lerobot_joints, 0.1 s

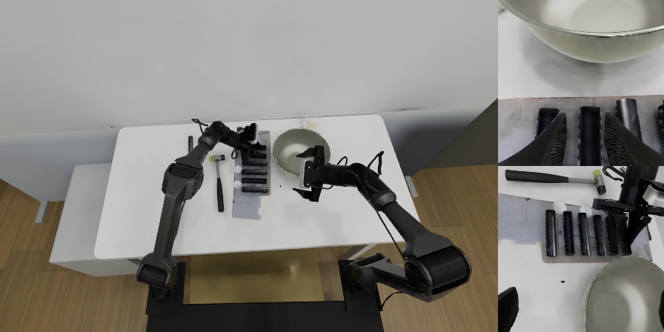R joints 17 72 -45 42 37 -99, 282 -123 220, 44 58 -69, 89 -15 43, 99. L joints -18 147 -116 -55 59 104, 474 -16 48, 2 -74 -67, -99 7 -10, 30. Camera -131 38 1007, 49 -1 -87, -3 -100 -1
{"right_j1.pos": 17.1, "right_j2.pos": 72.3, "right_j3.pos": -45.5, "right_j4.pos": 42.1, "right_j5.pos": 37.0, "right_j6.pos": -99.4, "right_grip.pos": 99, "left_j1.pos": -17.9, "left_j2.pos": 146.5, "left_j3.pos": -116.1, "left_j4.pos": -55.3, "left_j5.pos": 58.8, "left_j6.pos": 104.2, "left_grip.pos": 30}

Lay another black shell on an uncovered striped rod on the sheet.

{"right_j1.pos": 17.1, "right_j2.pos": 72.3, "right_j3.pos": -45.5, "right_j4.pos": 42.1, "right_j5.pos": 37.0, "right_j6.pos": -99.4, "right_grip.pos": 100, "left_j1.pos": -13.6, "left_j2.pos": 142.1, "left_j3.pos": -117.0, "left_j4.pos": -50.7, "left_j5.pos": 60.9, "left_j6.pos": 95.4, "left_grip.pos": 45}
